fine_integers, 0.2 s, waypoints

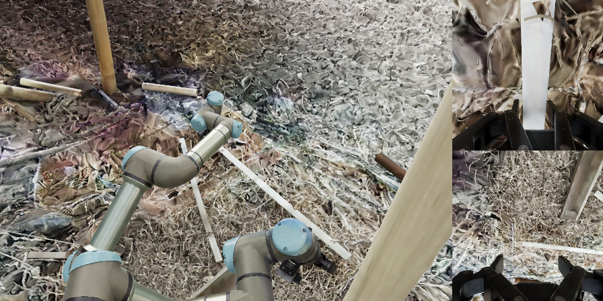R 373 -259 413, 50 -1 -86, 0 100 -1, 88. L 826 584 41, 4 23 -97, -98 19 0, 47. Camera -211 -458 1352, 54 48 -69, 66 -75 0
37310,-25950,41284,-102,26123,-129,8760,82584,58443,4109,-18808,22712,2262,4728

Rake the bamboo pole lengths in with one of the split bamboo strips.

37312,-25950,41289,-102,26122,-130,8760,82542,58501,4141,-18808,22722,2337,708
